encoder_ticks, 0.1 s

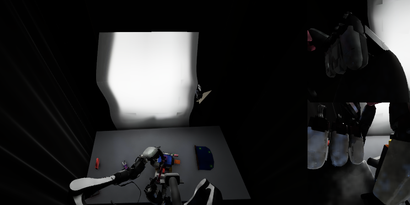R joints -71 -117 70 5 85 102, 260 26 174, 80 -26 54, -31 -95 1, 23, tips 30 100 75, 33 50 79, 25 75 10, 40 75 -2, 55 74 -17. L joints 30 -53 37 -43 -30 68, 355 -10 217, -28 -94 -17, 95 -30 9, 6, tips 36 -89 66, 34 -55 67, 16 -73 11, 31 -72 -3, 44 -72 -18. Camera -56 55 1193, 70 -2 -71, -4 -100 -2
1246,722,2842,2110,3019,3213,23,30,100,75,33,50,79,25,75,10,40,75,-2,55,74,-17,2387,1446,2474,1559,1711,2825,6,36,-89,66,34,-55,67,16,-73,11,31,-72,-3,44,-72,-18

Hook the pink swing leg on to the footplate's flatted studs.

1262,757,2801,2119,3009,3207,29,30,100,75,33,50,79,25,75,10,40,75,-2,55,74,-17,2387,1446,2474,1559,1711,2825,0,36,-90,66,34,-55,68,16,-73,11,30,-72,-4,44,-72,-18
